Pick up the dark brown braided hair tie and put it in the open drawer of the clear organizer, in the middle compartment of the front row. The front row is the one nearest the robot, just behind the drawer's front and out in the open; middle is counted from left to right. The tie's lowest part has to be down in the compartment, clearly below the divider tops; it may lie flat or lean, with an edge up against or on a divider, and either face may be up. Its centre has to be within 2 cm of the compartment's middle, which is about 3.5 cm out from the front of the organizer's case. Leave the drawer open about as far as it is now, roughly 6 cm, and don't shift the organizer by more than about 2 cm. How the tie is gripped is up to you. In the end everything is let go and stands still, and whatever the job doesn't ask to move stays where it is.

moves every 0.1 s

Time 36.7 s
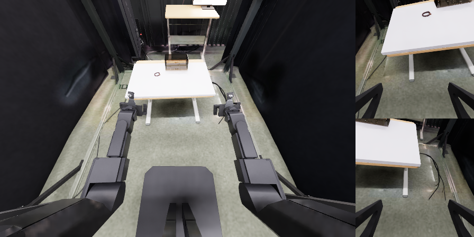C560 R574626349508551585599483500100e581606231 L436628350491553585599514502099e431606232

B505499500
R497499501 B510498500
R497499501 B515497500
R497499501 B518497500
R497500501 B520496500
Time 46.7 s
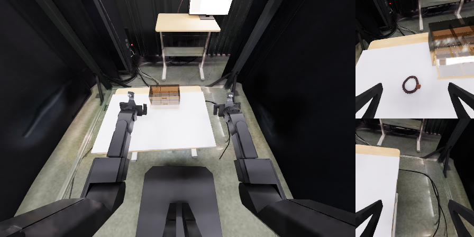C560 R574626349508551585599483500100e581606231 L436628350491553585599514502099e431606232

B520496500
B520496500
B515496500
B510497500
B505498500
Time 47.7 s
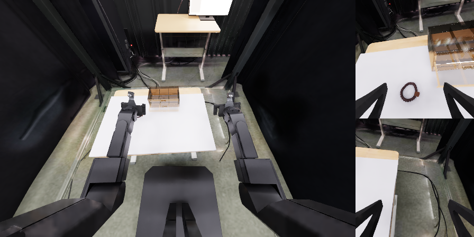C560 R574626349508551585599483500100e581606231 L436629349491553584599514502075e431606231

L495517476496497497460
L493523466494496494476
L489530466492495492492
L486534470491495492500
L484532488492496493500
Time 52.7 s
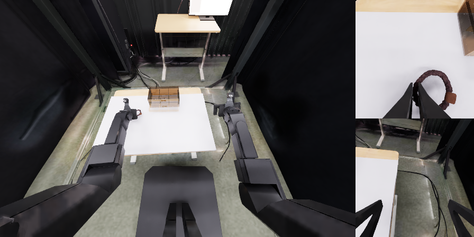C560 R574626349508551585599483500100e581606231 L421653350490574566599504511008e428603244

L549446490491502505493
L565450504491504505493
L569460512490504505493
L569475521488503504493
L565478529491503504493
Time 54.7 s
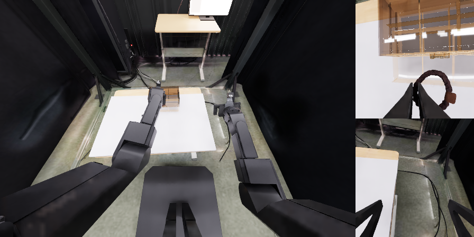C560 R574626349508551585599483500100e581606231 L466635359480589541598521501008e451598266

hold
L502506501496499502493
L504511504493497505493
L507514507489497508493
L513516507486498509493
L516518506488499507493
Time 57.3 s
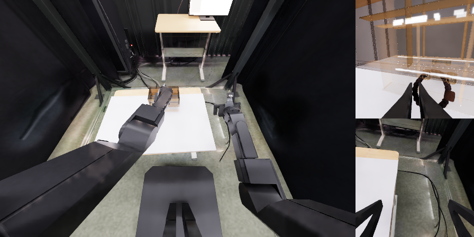C560 R574626349508551585599483500100e581606231 L468647364464591519593536502017e458586284

L500500500500500500517
hold
hold
hold
hold
L499494497
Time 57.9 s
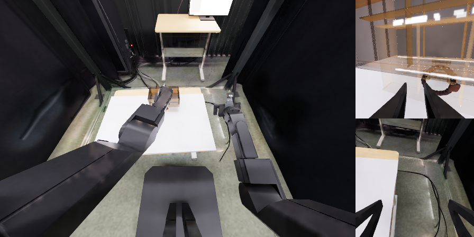C560 R574626349508551585599483500100e581606231 L468647363464592519593536502026e457587283

L499488494
L498476494508502498500
L495474489513504496500
L489475485516504495500
L489473487518503494500
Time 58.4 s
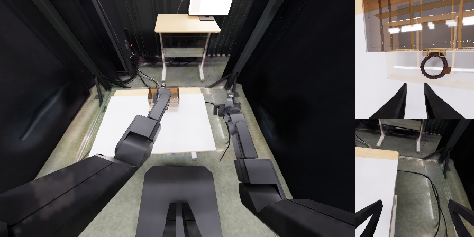C560 R574626349508551585599483500100e581606231 L469638358472590533596529502026e453596271

L494469488518503494500
L497470485516504494500e476514468
L496476485513503495500e478510474
L492480487510502499500
L495488492505501499500
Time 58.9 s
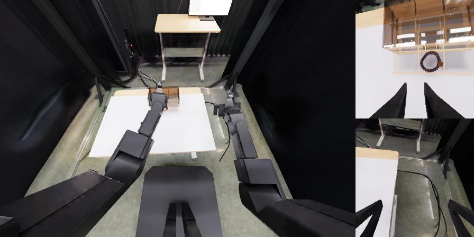C560 R574626349508551585599483500100e581606231 L470628352481584552598521502026e446602258

L496493497
L493497500
L493498499
L493498499
L493498499
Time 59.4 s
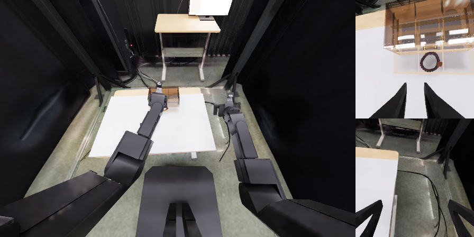C560 R574626349508551585599483500100e581606231 L469627352481583553598520502026e446602257

L495499499
L498500499
hold
hold
hold
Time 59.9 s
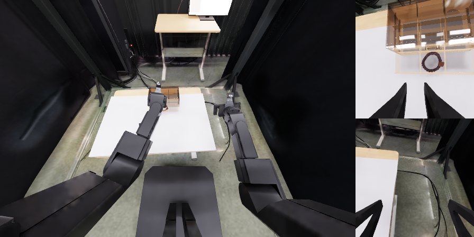C560 R574626349508551585599483500100e581606231 L469627351481583553598521503026e445602257

hold
hold
hold
hold
hold
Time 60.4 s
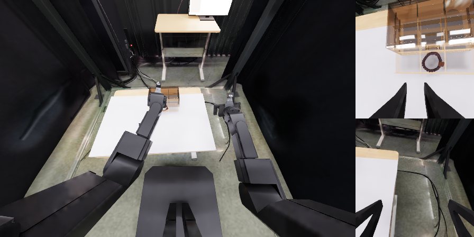C560 R574626349508551585599483500100e581606231 L469627351481583553598521503026e445602257

hold
hold
hold
hold
hold
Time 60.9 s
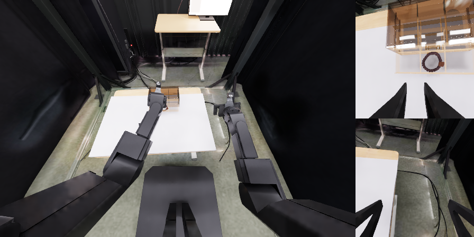C560 R574626349508551585599483500100e581606231 L469627351481583553598521503026e445602257

done
